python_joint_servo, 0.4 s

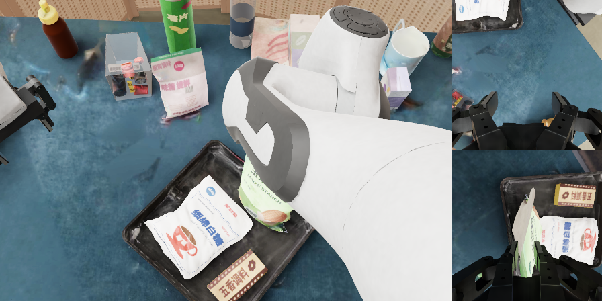R joints -24 -22 46 -156 36 127 82, 323 -93 164, -16 16 -97, -71 66 23, 22. L joints 1 -45 9 -160 7 115 92, 300 308 282, -1 1 -100, -74 68 1, 70. Camera 41 -11 853, 41 2 -91, 5 -100 0
right.servo_j([-0.427, -0.389, 0.809, -2.716, 0.621, 2.223, 1.429])
right.gripper.move(0.022)
left.servo_j([0.023, -0.791, 0.157, -2.793, 0.127, 2.000, 1.606])
left.gripper.move(0.070)

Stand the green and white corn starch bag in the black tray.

right.servo_j([-0.423, -0.390, 0.819, -2.738, 0.626, 2.254, 1.427])
right.gripper.move(0.000)
